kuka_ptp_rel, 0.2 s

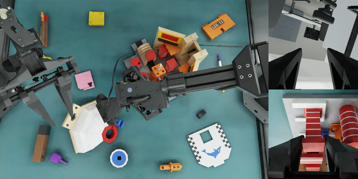R joints 6 33 -13 -10 91 -21, -13 -58 67, 19 -37 -91, 89 46 0, 27. L joints 15 -23 34 -65 73 -103, -107 155 293, -81 -40 -43, 55 -78 -29, 34. Camera -158 14 784, 21 -3 -98, 0 -100 3

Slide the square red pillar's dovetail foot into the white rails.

R: PTP_REL {A1 -0.36, A2 0.03, A3 -0.02, A4 0.16, A5 -0.21, A6 -0.27}
R: GRIP(37.2)
L: GRIP(32.8)
